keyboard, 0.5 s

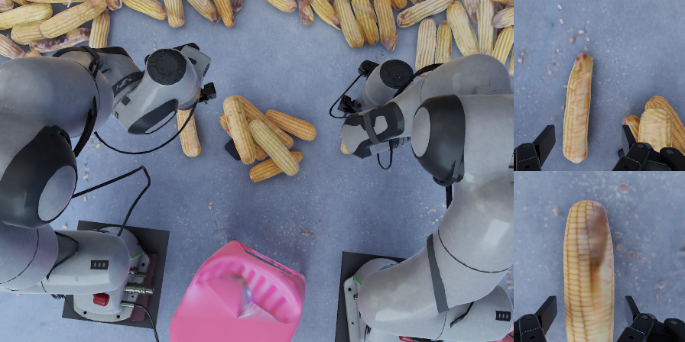R 284 1281 343, 0 100 0, 93 0 -36, 76. L -168 1155 347, -2 99 10, 96 -1 28, 74. Camera 1304, 0 99 15, 100 0 0

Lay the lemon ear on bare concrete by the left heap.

R> a1 r53 z8 L> d60 r3 k5 q1 l2
